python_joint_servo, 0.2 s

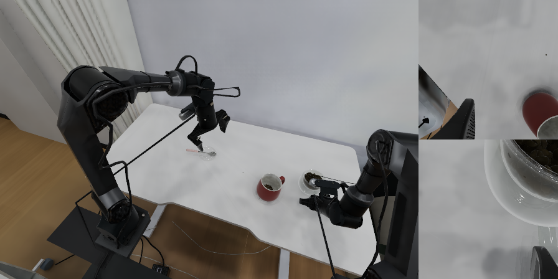R joints 6 136 -28 0 -52 -1, 329 -269 43, 61 7 -79, 13 -99 1, 13. L joints -23 97 -68 -3 55 -84, 319 150 267, 13 -13 -98, 86 -48 18, 100. Camera -136 10 756, 66 22 -72, 31 -95 0
right.servo_j([0.097, 2.380, -0.494, 0.002, -0.911, -0.010])
right.gripper.move(0.013)
left.servo_j([-0.394, 1.698, -1.195, -0.058, 0.957, -1.458])
left.gripper.move(0.100)

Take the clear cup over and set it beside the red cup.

right.servo_j([0.088, 2.392, -0.498, 0.008, -0.930, 0.005])
right.gripper.move(0.000)
